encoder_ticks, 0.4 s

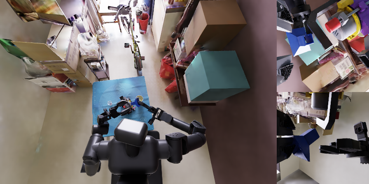R joints -22 -58 71 -106 60 3 -50, 355 -42 316, 44 84 32, -29 -21 93, 4. L joints 30 16 6 -139 166 10 57, 319 59 359, 47 -85 -22, 76 27 58, 50. Camera 74 -34 1341, 35 0 -94, -2 -100 -1
1798,1389,2859,842,2731,2080,1474,4,2388,2233,2122,470,3941,2160,2701,50

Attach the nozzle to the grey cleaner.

1798,1389,2859,842,2731,2080,1474,0,2460,2254,2157,563,3860,2440,2501,51
